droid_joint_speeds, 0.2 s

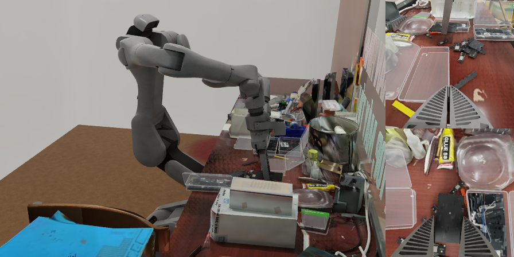R joints 17 -46 -116 -88 147 -49 -46, 313 -196 56, 20 4 -98, 16 -99 0, 55. L joints 62 48 31 -112 -16 43 -57, 241 34 30, 17 -68 -71, -97 -24 0, 2. Base. Camera 593 -1737 796, -33 88 -34, 94 35 0

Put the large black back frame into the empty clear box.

[0.01, 0.00, 0.00, 0.00, 0.00, -0.01, 0.00, 0.56, 0.00, 0.00, 0.00, 0.00, 0.00, 0.00, 0.00, 1.00, 0.000, 0.000, 0.00]
